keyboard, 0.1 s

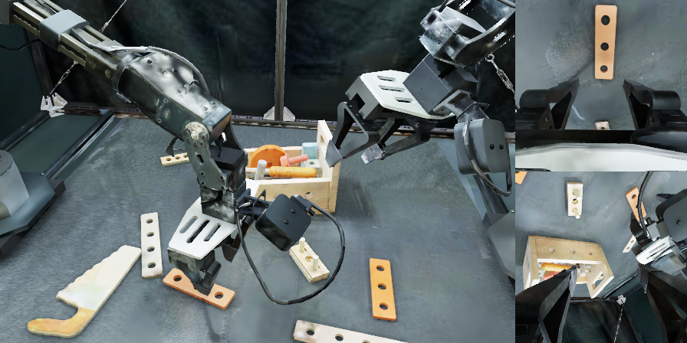R 114 257 416, -45 88 17, -79 -30 -53, 60. L -53 417 387, 2 100 -2, 42 1 91, 58. Camera 480, 0 55 83, 100 0 0

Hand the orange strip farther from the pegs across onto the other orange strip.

L> f1 w1 x1
